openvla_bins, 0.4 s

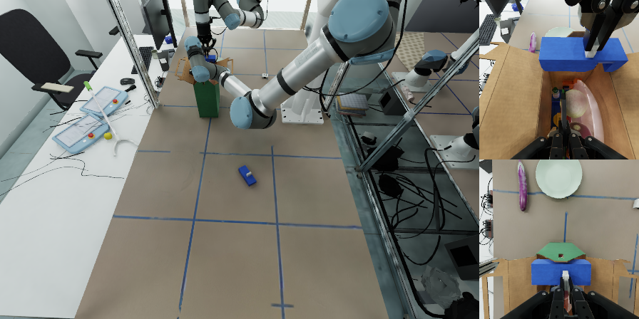R -197 -634 1250, 0 61 79, 100 -1 1, 10. L -227 -498 1273, -2 12 99, 100 -1 2, 8. Camera 996, 1 -56 -83

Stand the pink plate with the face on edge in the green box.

128 130 131 128 128 128 0 128 128 128 128 128 128 0
